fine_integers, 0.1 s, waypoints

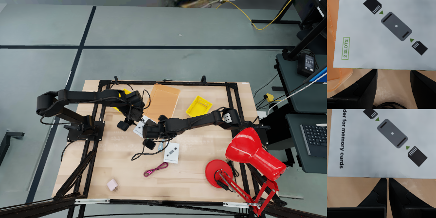R -16 87 98, 28 43 -86, 87 -49 3, 0. L 37 176 105, -21 -35 -91, -86 50 1, 32. Camera -262 14 928, 42 1 -91, 2 -100 0
-1608,8719,9757,-24245,-14275,-6952,0,3728,17571,10514,13791,-23884,2819,3237

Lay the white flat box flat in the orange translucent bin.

339,8190,10208,-24546,-13740,-6943,0,5534,16244,10915,13677,-23821,3009,3196
